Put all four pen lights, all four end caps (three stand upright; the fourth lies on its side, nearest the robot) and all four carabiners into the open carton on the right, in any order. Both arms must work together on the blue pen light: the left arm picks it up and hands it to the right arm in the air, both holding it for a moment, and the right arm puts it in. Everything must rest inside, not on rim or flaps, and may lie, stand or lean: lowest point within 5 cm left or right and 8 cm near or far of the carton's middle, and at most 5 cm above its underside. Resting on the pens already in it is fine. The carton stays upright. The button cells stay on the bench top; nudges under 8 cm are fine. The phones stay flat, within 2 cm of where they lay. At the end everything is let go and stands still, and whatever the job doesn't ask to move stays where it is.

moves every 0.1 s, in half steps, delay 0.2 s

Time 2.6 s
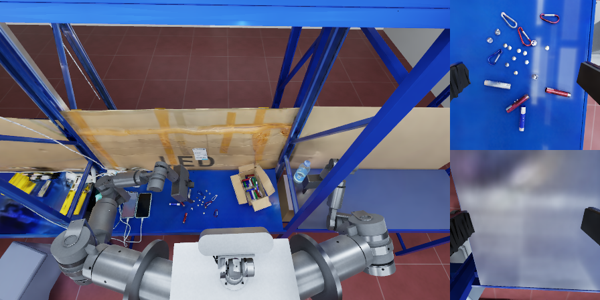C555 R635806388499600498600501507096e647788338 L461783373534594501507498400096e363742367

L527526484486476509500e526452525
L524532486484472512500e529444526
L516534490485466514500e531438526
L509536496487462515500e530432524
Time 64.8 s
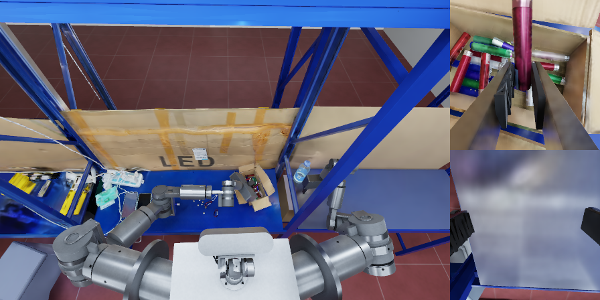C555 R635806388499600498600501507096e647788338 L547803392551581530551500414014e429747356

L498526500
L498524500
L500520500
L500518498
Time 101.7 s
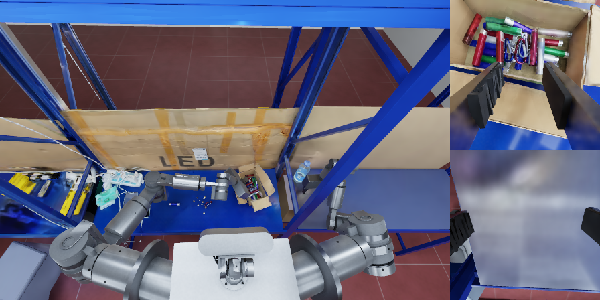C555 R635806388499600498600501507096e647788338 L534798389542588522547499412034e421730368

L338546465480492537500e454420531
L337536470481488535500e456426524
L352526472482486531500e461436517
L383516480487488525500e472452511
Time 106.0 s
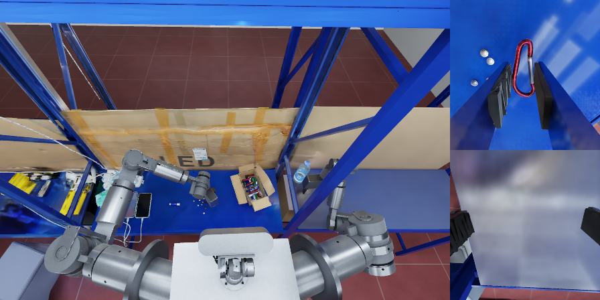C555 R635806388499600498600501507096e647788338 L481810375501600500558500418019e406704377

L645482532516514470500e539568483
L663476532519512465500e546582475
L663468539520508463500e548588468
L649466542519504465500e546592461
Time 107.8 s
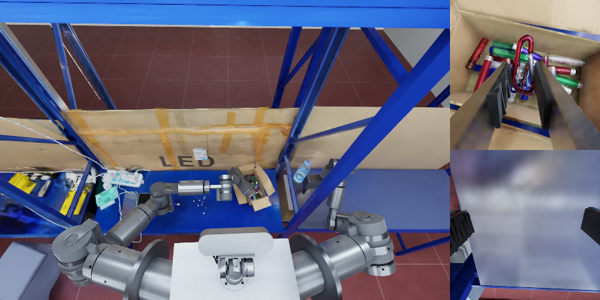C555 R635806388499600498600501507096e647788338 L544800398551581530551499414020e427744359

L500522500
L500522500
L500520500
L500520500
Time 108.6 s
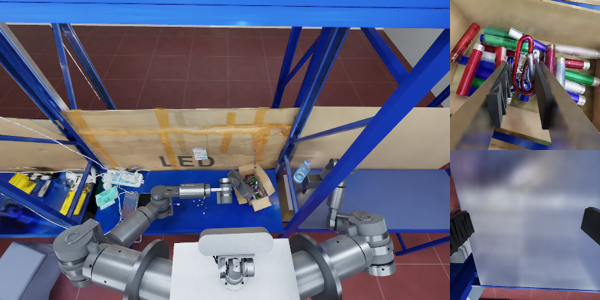C555 R635806388499600498600501507096e647788338 L544809398551581530551499414020e427748357

L498502502500500502514
L500500500500500500508
hold
hold
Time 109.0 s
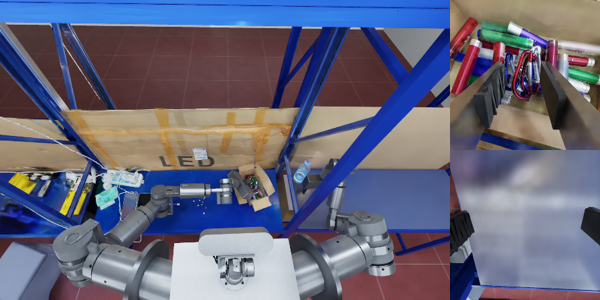C555 R635806388499600498600501507096e647788338 L544811398551581530551500414029e427747357

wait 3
L500488500
L500478500
L500474502
L500474502
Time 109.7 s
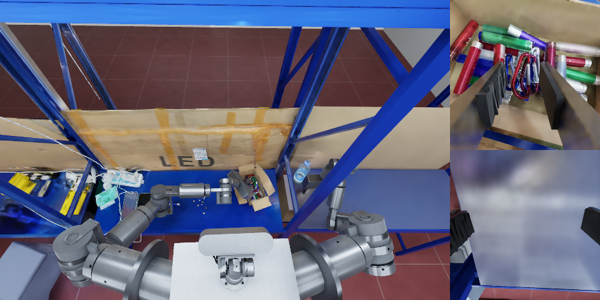C555 R635806388499600498600501507096e647788338 L544809398551581530551500414028e427747357

L500474502
L500474500
L500474500
L500474502
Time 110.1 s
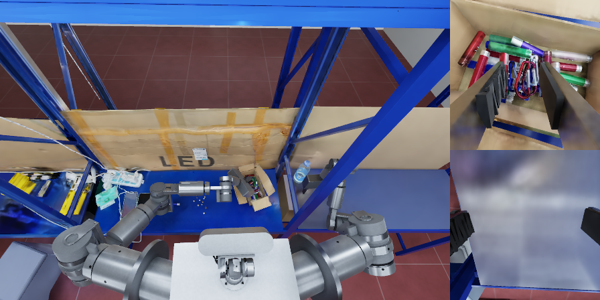C555 R635806388499600498600501507096e647788338 L544803398551581530551500414028e426744359

L500474502
L500474500
L502484500
L502496500
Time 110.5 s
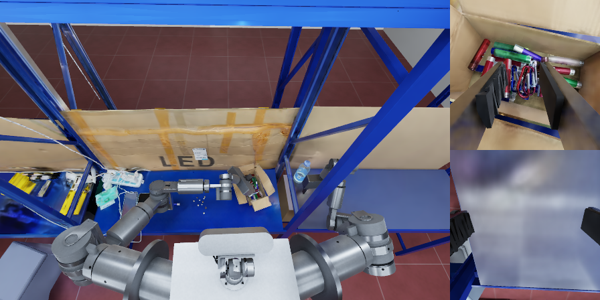C555 R635806388499600498600501507096e647788338 L544798398551581530551500414028e426742360

hold
hold
L499498496500502502500e499494504
L496494481501510506500e495476513
L487492462502518510500e486454528
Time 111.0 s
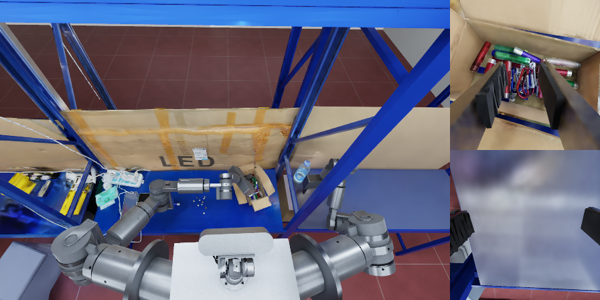C555 R635806388499600498600501507096e647788338 L544797398551581530551500414028e426740361

L468500450501524514500e479436535
L441514442499526523500e474420539
L410528441497524530500e472408537
L377540446492522535500e467402534
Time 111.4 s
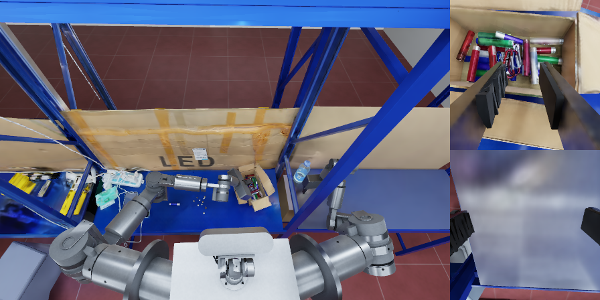C555 R635806388499600498600501507096e647788338 L539797388547586522537504407028e423729367

L348548455491516539500e465402528
L332544465489510540500e464406523
L329534471486504538500e465414516
L345522476489498531500e469426509
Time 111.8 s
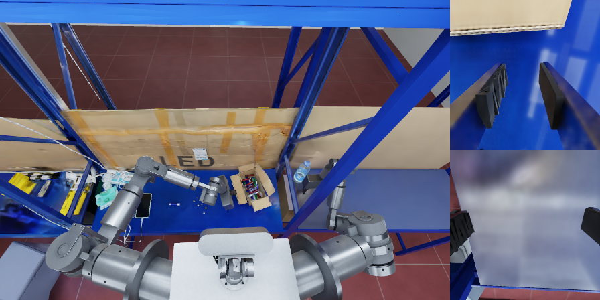C555 R635806388499600498600501507096e647788338 L509807375523597509522504402028e416709374

L379512483491496525500e477444505
L428504492495498515500e488470501
L477500497e494488501
hold
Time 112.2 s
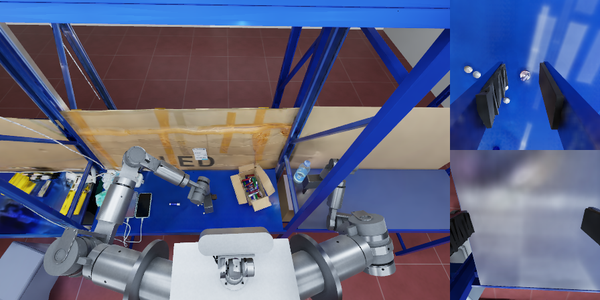C555 R635806388499600498600501507096e647788338 L480812369501600501522500402028e410695376

hold
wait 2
L500506498
L499512496
L501512496
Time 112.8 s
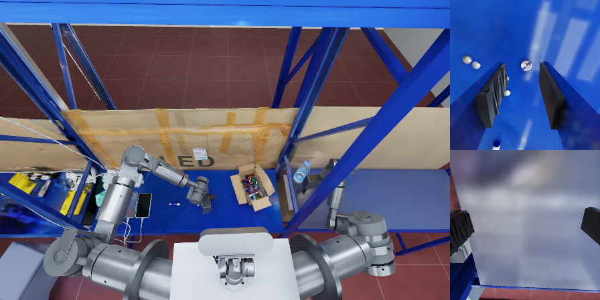C555 R635806388499600498600501507096e647788338 L478812369500600500522500402028e410694376

L501512496
L500518498
L500522498
L500522498
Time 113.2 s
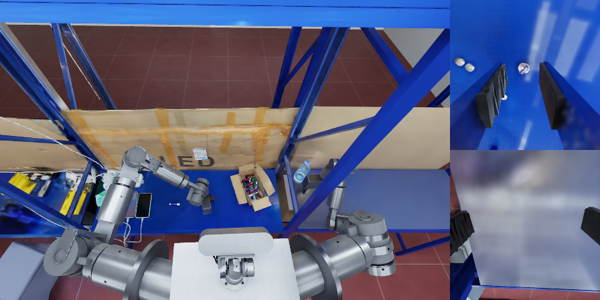C555 R635806388499600498600501507096e647788338 L478815368500600500522500402028e411696376

L500522500
L500518500
L500514500
L500508500e494514501
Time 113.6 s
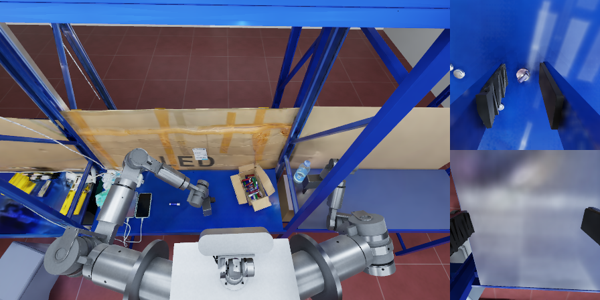C555 R635806388499600498600501507096e647788338 L478819368500600500522500402028e411699376

L500506498e492512502
L500504498498498498482
L500500500498498500482
L500500500500500500495
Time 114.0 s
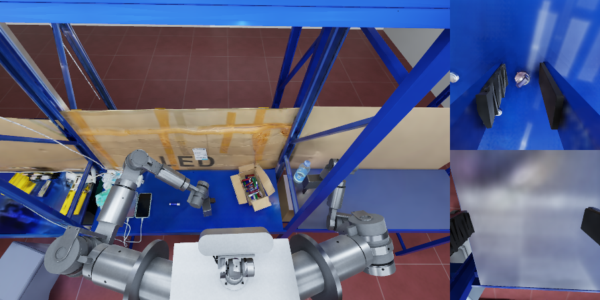C555 R635806388499600498600501507096e647788338 L478821368500600500522500402021e411701376

hold
hold
hold
L500488500
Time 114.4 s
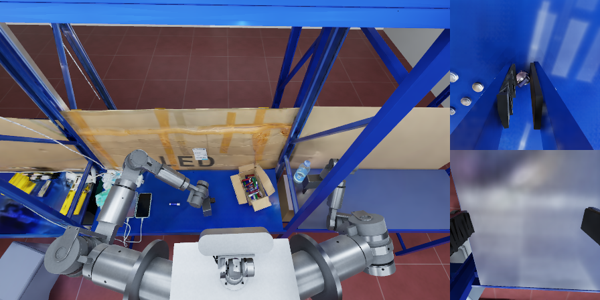C555 R635806388499600498600501507096e647788338 L478821368500600500522500403012e410701376

L500478500
L500474502
L500474502
L502474502
L502474500
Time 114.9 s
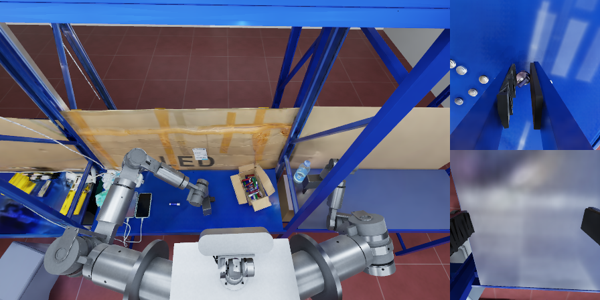C555 R635806388499600498600501507096e647788338 L478817368500600500523500403012e410698376

L500474500
L500474502
L500486502
hold
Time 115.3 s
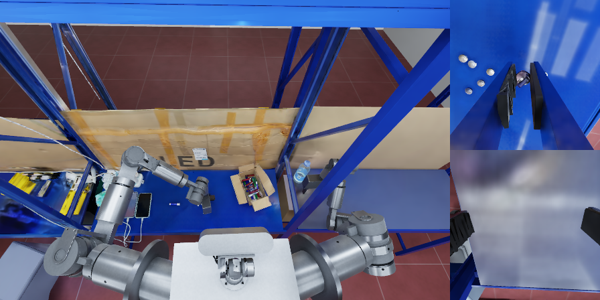C555 R635806388499600498600501507096e647788338 L478811368500600500523500403012e409695376

hold
hold
L517498504502502498500e504506499
L565496514506504488500e516526496
L621492526511504475500e527550494
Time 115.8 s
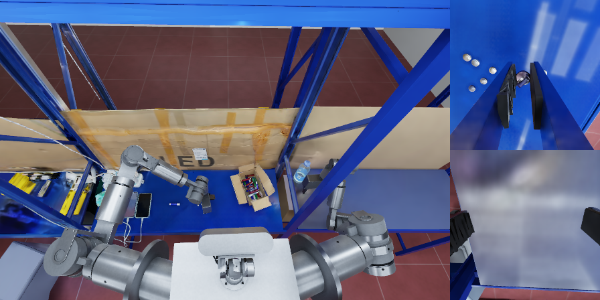C555 R635806388499600498600501507096e647788338 L479810369501600500522500403012e409695376

L662482535513502466500e537572490
L684472540513496460500e545590481
L684464544513492458500e547602473
L666462552511486460500e549608462
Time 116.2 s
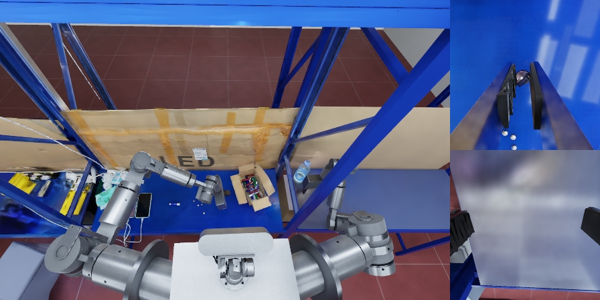C555 R635806388499600498600501507096e647788338 L508806376522597509521505402012e415707374

L634472557508478463500e545608455
L596490560503474470500e540602450
L560510558499474480500e535590449
L531526546497476486500e528574453
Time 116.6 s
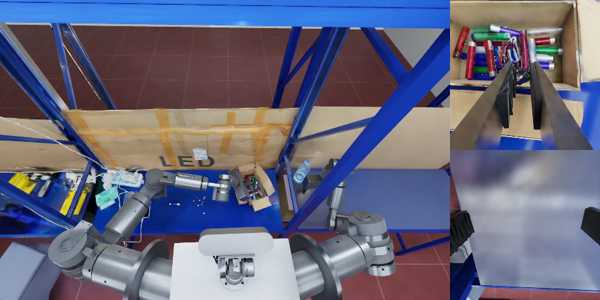C555 R635806388499600498600501507096e647788338 L542798390547585523536505407012e425729366

L511532532496482491500e518556461
L504524516497490497500e511532477
L500510502e506510490
hold
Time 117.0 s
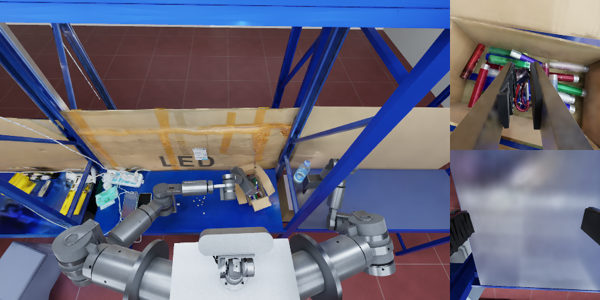C555 R635806388499600498600501507096e647788338 L548802400551581530550500414012e431743357

hold
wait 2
L500512500
L500522500
L500522500
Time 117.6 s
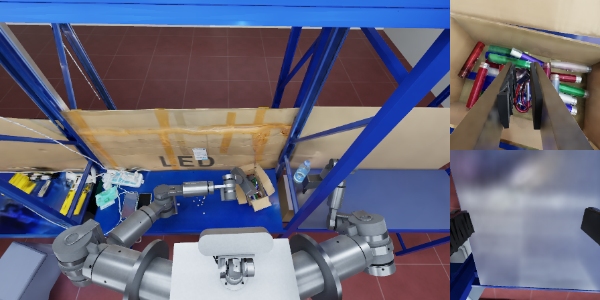C555 R635806388499600498600501507096e647788338 L548804400551581530551500414012e432745356

L500522498
L500520498
L500518500
L500512500
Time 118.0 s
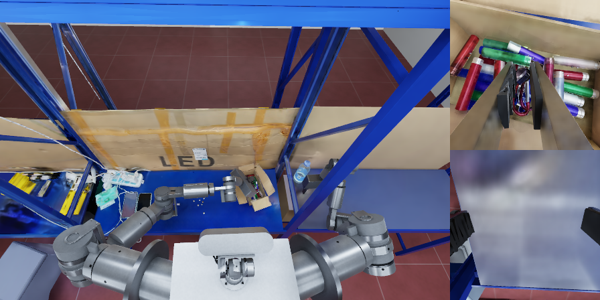C555 R635806388499600498600501507096e647788338 L548808400551581530551500414012e432747354

L500508500
L500504500500500500516e497492507
L500502500500500500516e497492507
hold
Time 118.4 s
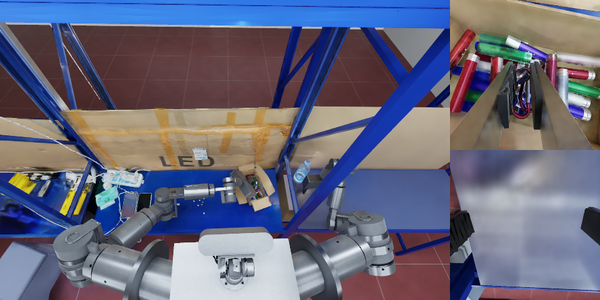C555 R635806388499600498600501507096e647788338 L548811400551581530551500414018e432747354

hold
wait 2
L500488500
L500478500
L500474500
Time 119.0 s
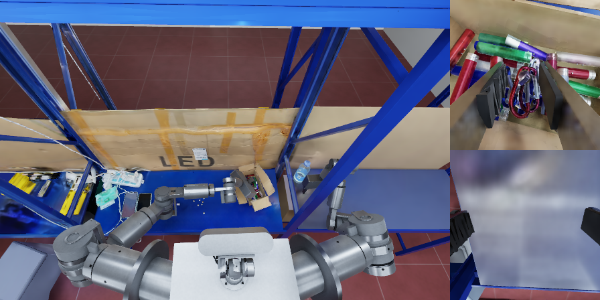C555 R635806388499600498600501507096e647788338 L548810400551581530551500414027e432746355

L500474500
L500474500
L500474500
L500474502
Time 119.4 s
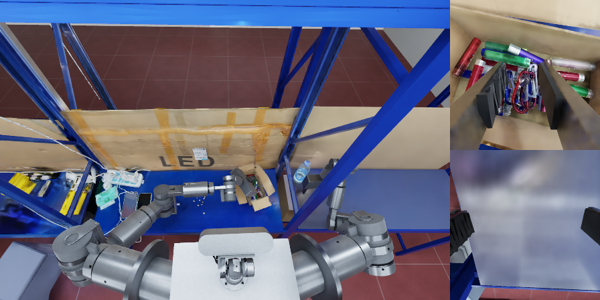C555 R635806388499600498600501507096e647788338 L548805400550581530551500414027e431744356

L500474502e497478513
L500474500e495476515
L500474502
L500474502
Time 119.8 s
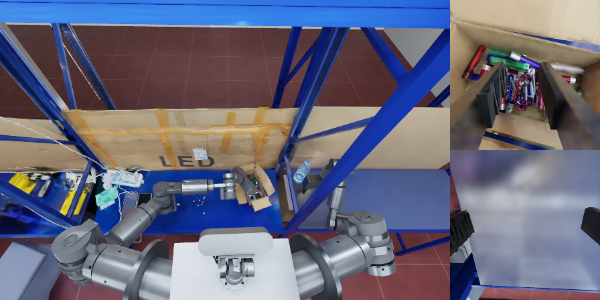C555 R635806388499600498600501507096e647788338 L548799400551581530551500414027e431741358

L500474500
L500484500
L500496502
hold
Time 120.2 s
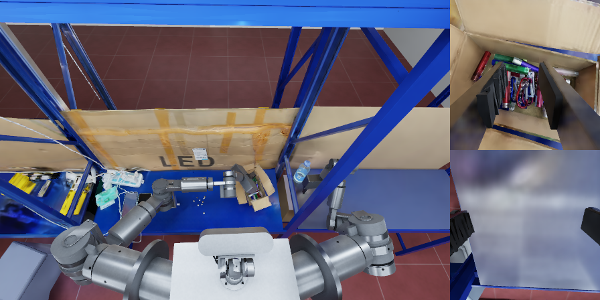C555 R635806388499600498600501507096e647788338 L548794400551581530551500414027e431738360

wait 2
L490502500e491500504
L462508505501504506500e471498517
L427518511501510514500e449494528
L392526510503514520500e423490538
